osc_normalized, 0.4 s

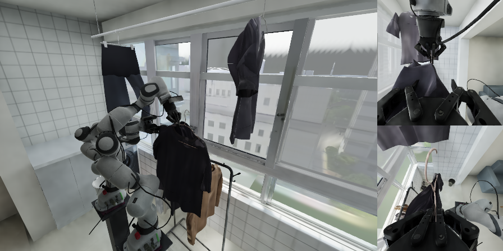R 324 -165 1742, 3 -58 -81, -99 -12 5, 6. L 289 -44 1684, 1 -99 15, -100 0 1, 86. Camera -332 -856 2101, 69 63 -35, 68 -73 1

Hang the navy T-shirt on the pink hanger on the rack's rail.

[-0.002, 0.000, -0.001, 0.000, 0.000, 0.000, 1.00, 0.000, 0.000, -0.002, 0.000, 0.008, 0.001, -1.00]
